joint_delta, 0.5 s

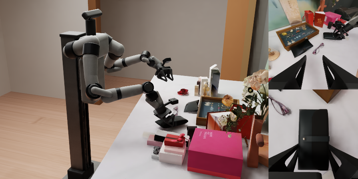R joints -17 27 -33 -108 6 64 -28, 539 -60 31, 33 36 -87, 76 -65 2, 80. L joints 37 42 49 -146 39 45 -46, 443 272 173, 71 -53 -46, -58 -81 5, 48. Torso joints 598. Base. Camera 974 -1627 818, -36 87 -34, 93 38 0

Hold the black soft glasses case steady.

R653551617360544305530493 L495456365483555443585502 B500500501
